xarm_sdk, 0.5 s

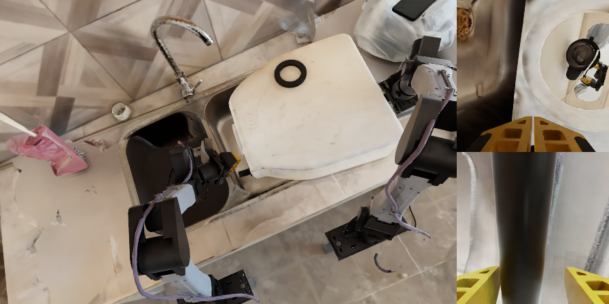R 309 -483 48, 27 -10 -96, -96 -4 -26, 46. L 337 15 41, 17 -89 -43, 11 -42 90, 0. Camera 0 6 914, 39 2 -92, -37 -91 -18
right.set_servo_cartesian([308.9, -483.3, 48.3, -164.6, -6.4, -89.2])
right.set_gripper_position(415)
left.set_servo_cartesian([337.1, 15.0, 41.5, 115.5, 1.7, 11.6])
left.set_gripper_position(0)

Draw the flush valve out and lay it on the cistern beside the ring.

right.set_servo_cartesian([311.2, -481.6, 49.2, -164.4, -5.8, -90.5])
right.set_gripper_position(351)
left.set_servo_cartesian([337.0, 15.1, 41.3, 115.5, 1.7, 11.6])
